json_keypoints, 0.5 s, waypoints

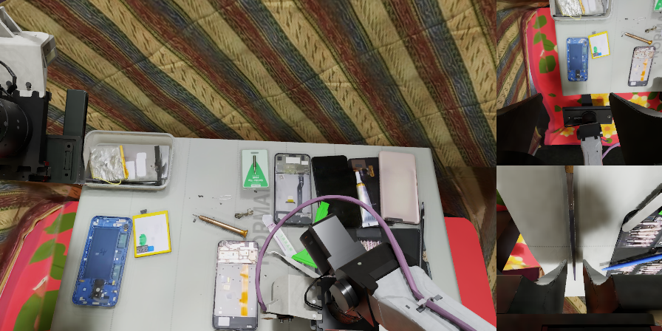R 171 -161 22, 0 -1 -100, 100 0 0, 20. L 275 272 297, 41 -1 -91, -2 -100 0, 87. Camera 38 22 784, 46 1 -89, 4 -100 1
{"right": {"points": [170.7, -159.9, 142.1, 150.9, -161.3, 22.1, 191.2, -161.2, 22.2]}, "left": {"points": [225.3, 273.9, 406.8, 273.6, 219.0, 297.6, 275.6, 326.0, 297.1]}}

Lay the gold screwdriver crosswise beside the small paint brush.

{"right": {"points": [191.0, -172.4, 208.4, 173.2, -163.8, 88.3, 213.0, -171.6, 88.7]}, "left": {"points": [255.9, 237.7, 348.8, 261.3, 175.1, 234.3, 312.2, 264.7, 234.1]}}
